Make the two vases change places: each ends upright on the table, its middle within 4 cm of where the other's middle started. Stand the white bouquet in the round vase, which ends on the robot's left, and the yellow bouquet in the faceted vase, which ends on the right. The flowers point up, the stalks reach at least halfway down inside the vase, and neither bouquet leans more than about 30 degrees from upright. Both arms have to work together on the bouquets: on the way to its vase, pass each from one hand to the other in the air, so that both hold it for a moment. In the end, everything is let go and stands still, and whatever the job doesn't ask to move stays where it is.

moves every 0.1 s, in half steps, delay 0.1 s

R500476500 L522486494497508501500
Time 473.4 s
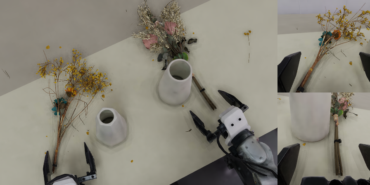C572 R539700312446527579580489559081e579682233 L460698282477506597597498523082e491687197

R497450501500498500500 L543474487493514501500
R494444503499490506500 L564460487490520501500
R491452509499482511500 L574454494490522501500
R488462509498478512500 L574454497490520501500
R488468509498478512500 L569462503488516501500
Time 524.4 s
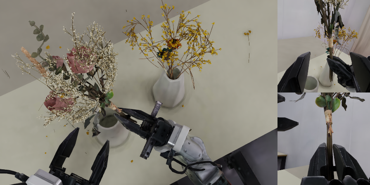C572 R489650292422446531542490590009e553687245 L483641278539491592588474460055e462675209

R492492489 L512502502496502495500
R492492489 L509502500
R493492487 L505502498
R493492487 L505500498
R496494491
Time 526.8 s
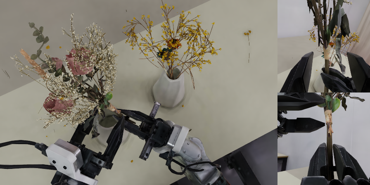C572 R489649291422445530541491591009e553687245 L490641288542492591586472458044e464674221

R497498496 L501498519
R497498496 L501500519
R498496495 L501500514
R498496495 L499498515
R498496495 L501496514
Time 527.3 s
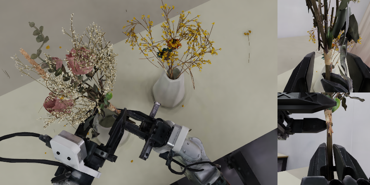C572 R489649291422445530541491591009e553687245 L491641291542492590586472458042e464674223

R498498495 L499498511500496500460
R497498496 L496500507500496500460
R497498496 L496498503502498501472
R496500495 L502498501503502499489
R496500495 L502498501503502499489
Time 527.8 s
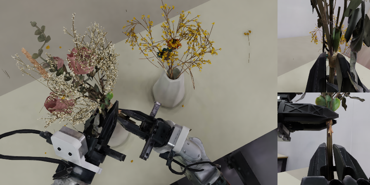C572 R489649291423444530541491591009e553687245 L491641292540493591587473459011e465674224

R496500495 L502498501501502498489
R496500495
R496500495
R497498494
R497498494 L503496499
R497498494 L501496498
R497498494 L503496499
R497498494 L501496498
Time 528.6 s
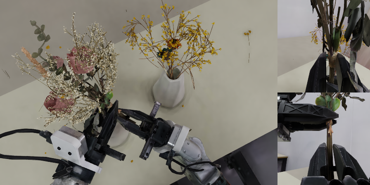C572 R489649291422444530541491591009e553687245 L491641292540493591587472459011e465674224

R497498494 L503496499
R497498494 L503496499
R498498495 L503496499
R497500496 L503498499
R498500495
R498500495
R498500495501498498521
R497500496501498498521
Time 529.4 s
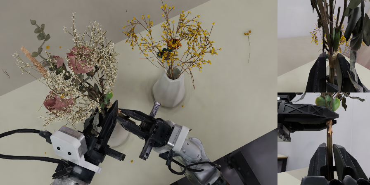C572 R489649291422444530541491591013e553687245 L491641292541492591587472459011e465674224

R499500497500500500516
R502504505 L496498500
R502504505 L496498500
R502504505
R502504505
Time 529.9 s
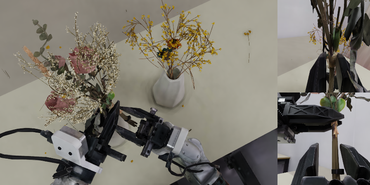C572 R488649290422444528539491592028e554687244 L491641292542492591586472458011e464673224

R522504498499502497510 L481498510497490505490
R541504491499502497510 L466496520495484509490
R559512488496502500517 L449498531492478511490
R561518492493504501512 L440500536489476512490
R555520496493504501506 L443502533490476510490
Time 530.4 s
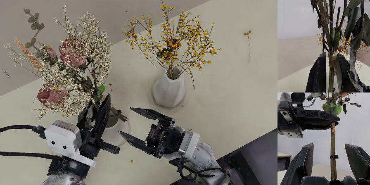C572 R496651287421446530539493592048e558688240 L485639297532497595592476468011e462670226

R540522501491504500511 L464504521493486505490
R526526507491504500511 L484506509496494503490
R519528510492504498506 L492504502
R515530510493504496500 L496502503
R513526509493504496500 L496502503
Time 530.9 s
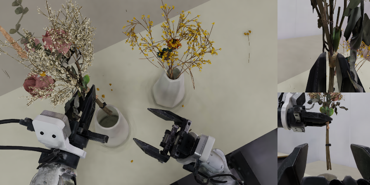C572 R501655287422447533540498592058e563687236 L481640299527501596594477473011e461668228

R513524509492504498500 L496502503
R513524509492504498500
R510524510493504496500
R510522510495504497500
R510516507495504497500
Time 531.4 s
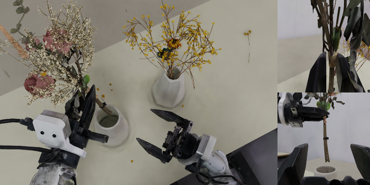C572 R502659288422449535540501591058e563687235 L480640299527501596594478474011e461668228

R508512507
R506508506
R506508506
R506508506
R506506506
R506506506
R506506506
R506506506
R506508506
R504506505
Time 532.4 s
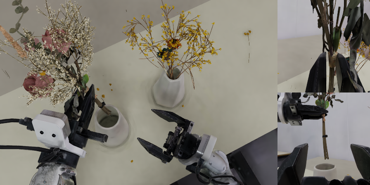C572 R503660289422450536541502591058e564687235 L480640299527501596594478474011e461668228

R504504502
R504504502
R504504502
R503502504
R503502504
R504502502
R502502501
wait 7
L496508500
L493516501
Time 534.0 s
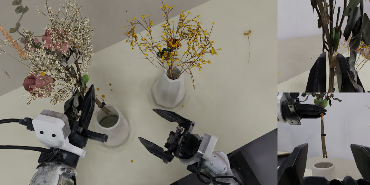C572 R503660289422450537542503591058e564687234 L480640299527501596594478474011e461669226

L494536499
L498550499
L504564497
L510568499
L510546499
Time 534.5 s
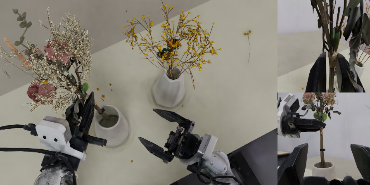C572 R503660289422450537542503591058e564687234 L479655299526502596594476475011e464675220

L510546499
L510558499
L507550499
L509538500
L507538499
